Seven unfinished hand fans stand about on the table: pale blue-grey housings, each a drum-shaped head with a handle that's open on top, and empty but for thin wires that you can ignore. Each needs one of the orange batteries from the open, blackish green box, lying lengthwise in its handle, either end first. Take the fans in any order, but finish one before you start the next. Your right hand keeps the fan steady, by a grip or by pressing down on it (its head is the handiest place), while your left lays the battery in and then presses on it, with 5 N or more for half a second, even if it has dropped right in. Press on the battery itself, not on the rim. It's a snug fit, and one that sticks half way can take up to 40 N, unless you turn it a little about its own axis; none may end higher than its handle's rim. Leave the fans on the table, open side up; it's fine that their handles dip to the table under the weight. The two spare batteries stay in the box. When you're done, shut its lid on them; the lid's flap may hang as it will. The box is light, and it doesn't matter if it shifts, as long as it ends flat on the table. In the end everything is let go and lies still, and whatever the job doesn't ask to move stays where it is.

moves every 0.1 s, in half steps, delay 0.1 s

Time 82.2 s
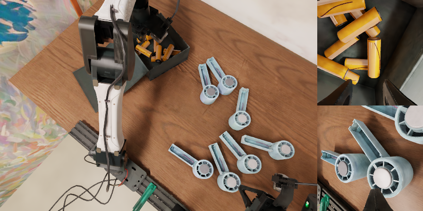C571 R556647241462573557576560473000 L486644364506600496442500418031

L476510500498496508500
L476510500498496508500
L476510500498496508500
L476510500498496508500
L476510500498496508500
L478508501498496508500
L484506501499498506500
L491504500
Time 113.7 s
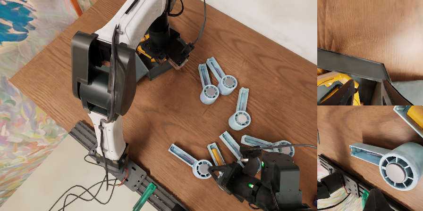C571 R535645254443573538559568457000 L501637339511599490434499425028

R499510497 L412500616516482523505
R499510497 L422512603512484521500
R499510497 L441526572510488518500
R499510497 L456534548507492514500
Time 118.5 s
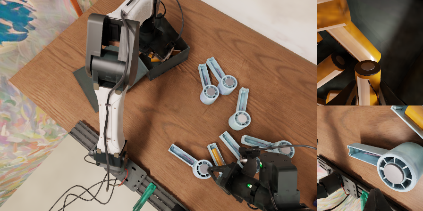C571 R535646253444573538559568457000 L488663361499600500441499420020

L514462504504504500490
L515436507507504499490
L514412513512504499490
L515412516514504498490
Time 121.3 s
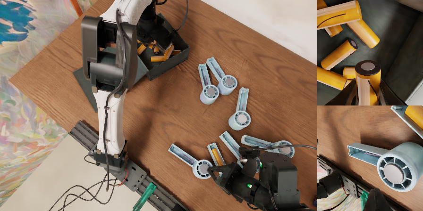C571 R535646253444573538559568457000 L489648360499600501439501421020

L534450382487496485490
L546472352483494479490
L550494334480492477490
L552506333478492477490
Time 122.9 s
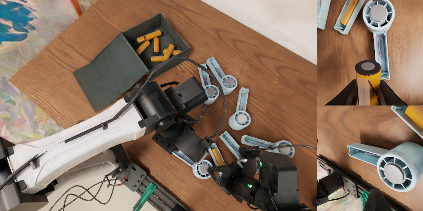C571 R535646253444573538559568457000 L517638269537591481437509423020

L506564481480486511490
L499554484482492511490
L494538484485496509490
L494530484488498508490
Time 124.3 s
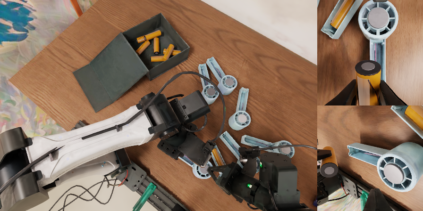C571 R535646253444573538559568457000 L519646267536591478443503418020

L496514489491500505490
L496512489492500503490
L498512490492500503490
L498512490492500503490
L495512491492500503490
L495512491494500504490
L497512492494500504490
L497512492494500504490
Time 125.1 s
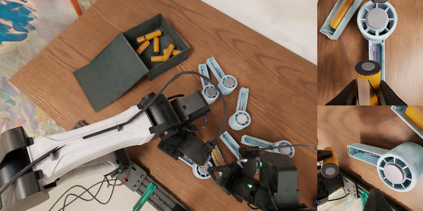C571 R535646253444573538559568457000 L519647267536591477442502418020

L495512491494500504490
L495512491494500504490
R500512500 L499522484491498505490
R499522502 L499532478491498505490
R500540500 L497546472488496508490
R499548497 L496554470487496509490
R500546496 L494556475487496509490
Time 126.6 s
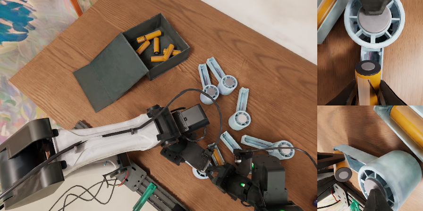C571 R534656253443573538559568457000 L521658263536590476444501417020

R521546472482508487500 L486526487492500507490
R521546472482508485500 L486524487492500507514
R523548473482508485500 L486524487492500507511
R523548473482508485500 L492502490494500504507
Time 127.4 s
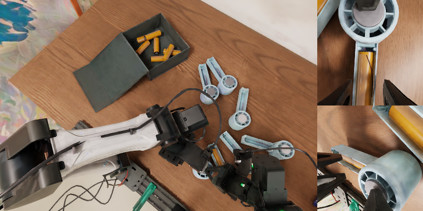C571 R534656253443573538559568457000 L520657263535590475444499417031

R523546473482508485500 L508486497497500497492
R524548471482508485500 L501508494496500500484
R524548471482508485500 L497528492494500504485
R524548471481508485500 L493540490493500506489
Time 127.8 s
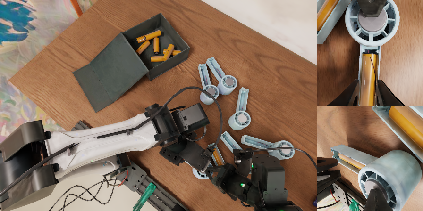C571 R534656253443573538559568457000 L521656263537590476444501417014

R524548471481508485500 L484552486491500511492
R524548471481508485500 L482548485491500509495
R524550471481508485500 L486542487492500507500
R524550471481508485500 L479538488493498510500
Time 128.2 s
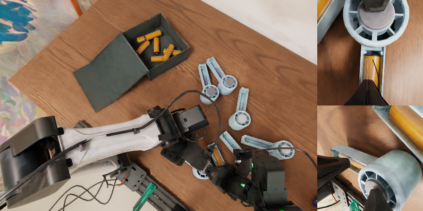C571 R534656253443573538559568457000 L521661263536590476444500417000

R524550471481508485500 L472536489496498514500
R525550470481508485500 L458546492497498521500
R525550470481508485500 L446556493498496528500
R525552470481508485500 L434566494500496533500
R525552470481508485500 L420576497504496539500
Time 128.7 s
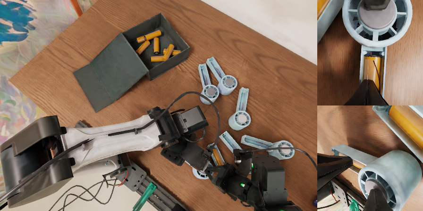C571 R534656253443573538559568457000 L521662263537590476444501417000

R526552468479508484500 L414578496505496542500
R528554467479510484500 L407580497506494545500
R529558465477510483500 L410576499504496544500
R531558466477510483500 L414572500505496542500
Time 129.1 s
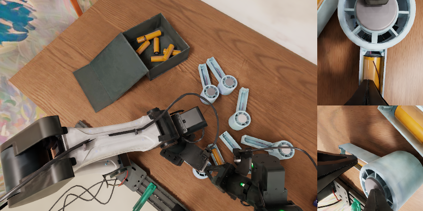C571 R534655254442572539559569458000 L521663264536590477444501417000

R531558466477510483500 L412572500505496542500
R532560464477510483500 L412574500507496543500
R522542475483508488500 L435556497503496532500
R514524484488506492500 L460538497497498521500
R508510493494504495500 L476524495495498511500
R503496499498502499500 L491510491491500505500
R504498500 L488512492493500506500
R504498500 L484516491492502507500
R507500499 L484518491491502509500
R507500499 L485518489491502509500
R507500499 L485518489491500509500
R505500498 L483518490492500507500
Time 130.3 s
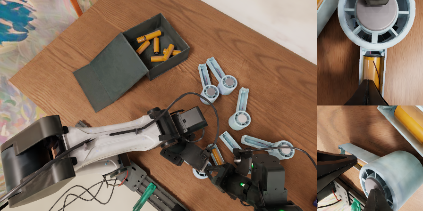C571 R534655254442572539559569458000 L521663264536590476444501417000

R505500498 L484518491491500509500
R504500500 L483518490493500510500
R506500501 L483518490492502507500
R506500501 L484518491492500507500
R506500501 L483518490491500509500
R504500500 L483518490491500509500
R504500500 L483518490492500507500
R504500500 L483518490494500508500
R504500500 L483518490493500510500
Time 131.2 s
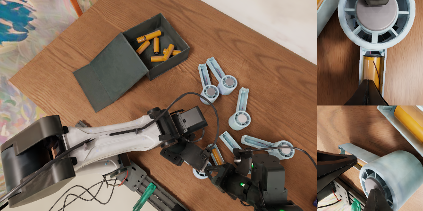C571 R534655254442572538559569458000 L521663264536590476444501417000

L483518490493500510500
L484518493494500508500
L484518493494500508500
R511476505503502499500 L486496502495498506505
R519454511509504500500 L489476510497496503500
R540426509513508500500 L490436517
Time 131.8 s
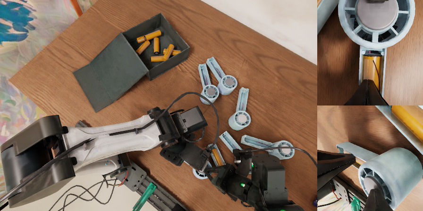C571 R534655252443574536559567455000 L519662263534591475444498417000

R553398513520508500500 L497400525502496492500
R577390513524514500500 L499380559506482492514
R592396511525516498500 L490380584510466498507
R598422503520520500500 L488418622509446509500
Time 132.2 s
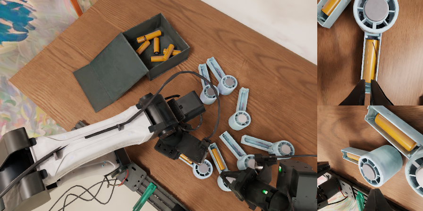C571 R546645250449576541553565446000 L515647268534591477452496413007

R597438500518518499500 L486452647512430517500
R596456506515518500500 L481486663508418526508
R596466515516516499500 L474498662504412530508
R570492539516508499500 L475500666499408530509
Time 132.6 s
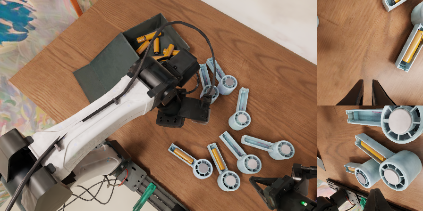C571 R564639247457576549543565437000 L514638291533594494486499401010

R544518553513500500500 L474498668497406530506
R521526556513496500500 L472498667496404529508
R510526546511496501500 L471496665495402526506
R501520531508496502500 L471498665491402524508
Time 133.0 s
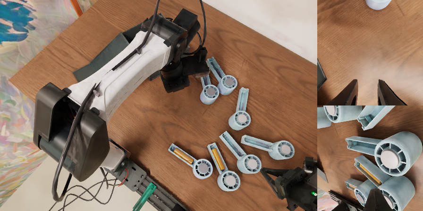C571 R572643254460575553542566438000 L513636318520598505532498405021

R495518520505496504500 L474498664489400524505
R492510512505496504500 L475504656488406521506
R491504509505496504500 L479510647490410517505
R490500507505496504500 L478524624492424514505
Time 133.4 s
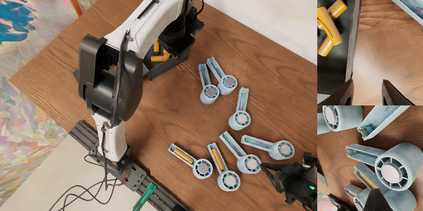C571 R573646256461575554542567438000 L512635343507600504571498430030

R490500507505496504500 L481538610492434512500
R490500507505496504500 L482552573493454510500
R490500507505496504500 L486564551497470507500
R490500507505496504500 L487554525497482507500
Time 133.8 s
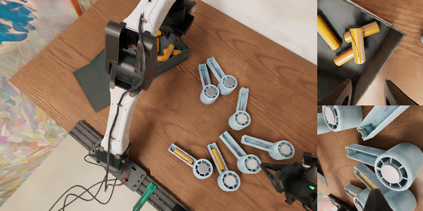C571 R573646257460575554542567438000 L511639358503600500588498453033

R491500505505496504500 L487544518499490506500
R494500504 L482538510497492507500
R495498502 L480538504494494508500
R497498501 L479534502494494508500
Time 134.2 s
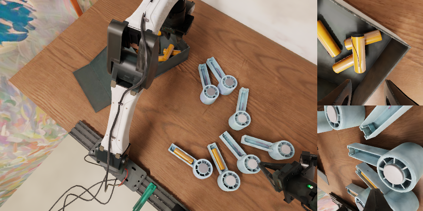C571 R572646257459573554541568439000 L512641360503600502590498457033

L479532502494494508500
L479532502494494508500
L479530502494496508500
L479530502494496508500
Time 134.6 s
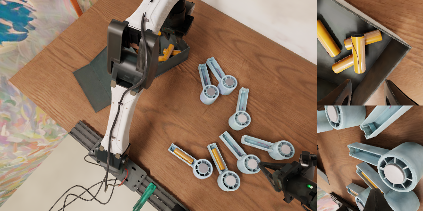C571 R572646257458573554541568440000 L512642360503600502590498457033

L479530502494496508500
L479530502494496508500
L479530502494496508500
L479530502494496508500
L483526503494496508500
L488522503496496505500
L493510501
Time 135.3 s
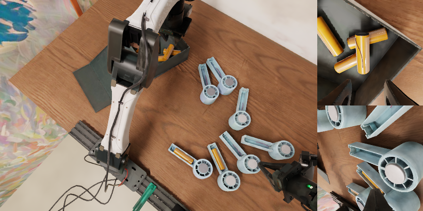C571 R572646257458573554541569440000 L510645361500600500591500458033

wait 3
L498512505499500502500
L496524509499502502500
L494550513
L492572512497504503500
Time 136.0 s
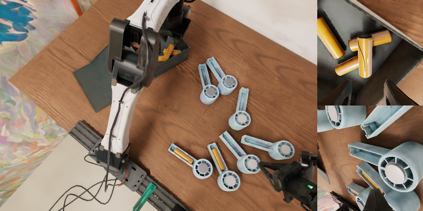C571 R572646257458573554541569440000 L509647362500600501591500459033

L491578505494504504500
L494574499494504504500
L497558497497506503500
L498546495497506503500
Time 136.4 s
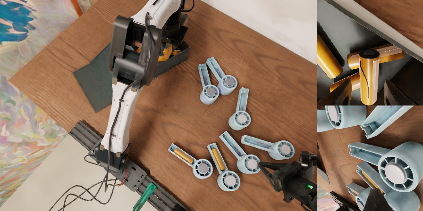C571 R572646257458573554541569440000 L509659363499600500591501459033

L498534495497504501500
L499526497
L500516496
L501510498
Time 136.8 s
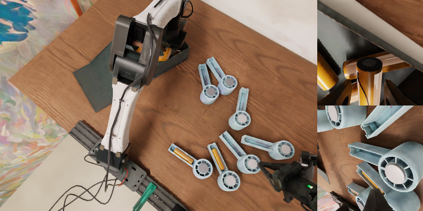C571 R572646257458573554541569440000 L508663363499600499591501459033

L501508498497504501492
L501506498497504501492
L500506500497504501484
L500506500497504501484
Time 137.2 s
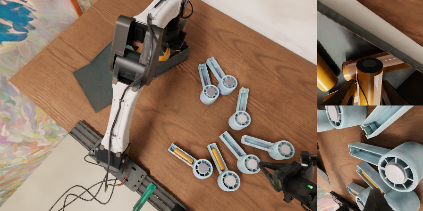C571 R572646257458573554541569440000 L508664363499600499591501459024

L502504501500504500487
L502504501500504500492
L501504498497504501492
L501490503500504500492
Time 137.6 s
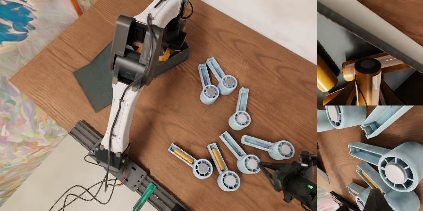C571 R572646257458573554541569440000 L508664363499600499591501459020

L504478506
L506448511505504498490
L508418517509504495490
L508416517511504496490
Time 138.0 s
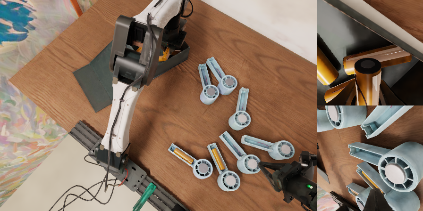C571 R572646257458573554541569440000 L508661362498600497591501459020

L508422517513504495490
L507444514511504496490
L506456511511504496490
L506460511511504496490
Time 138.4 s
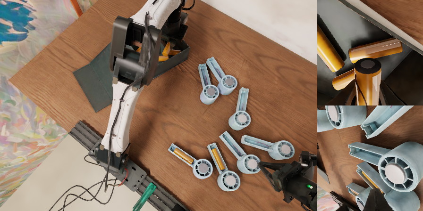C571 R572646257458573554541569440000 L508655363498600498591501459020

L504464511509504495490
L505462509508504497490
L505462509508504497490
L506464511511504496490
L506466511511504496490
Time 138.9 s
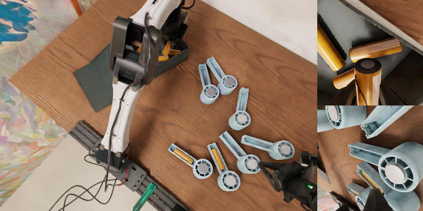C571 R572646257458573554541569440000 L508654363499600498591501459020

L505466509508504497490
L504466506508504497490
L505466509508504497490
L505466509508504497490
L505466509509504495490
L506466511509504495490
L505466509508504497490
L505466509508504497490
L506466511509504495490
L506454507508504497490
L505442504508506497490
L523412488509518495490
L541390473511532494490
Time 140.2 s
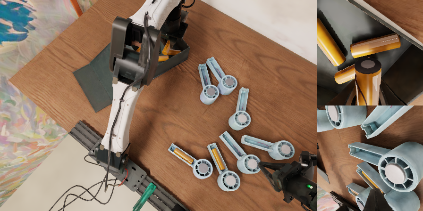C571 R572646257458573554541569440000 L508652362498600497591501459020

L566392433518558490490
L593402397523584484490
L595422363523600480490
L589450354519604478490
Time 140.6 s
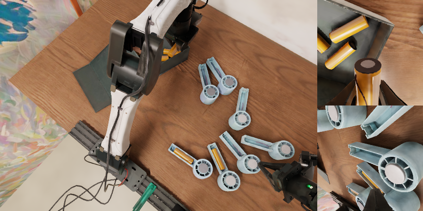C571 R572646257458573554541569440000 L516642351500600502577501436020

L579472351512604479490
L579482351507606479490
L585480352505608476490
L588476351504608471490
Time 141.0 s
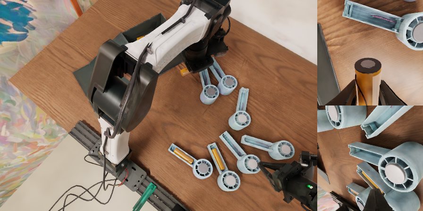C571 R572646257458573554541569440000 L528640328510599505536501407020

L590474350501608470490
L589476347497608468490
L591476348493608468490
L591476348488606468490
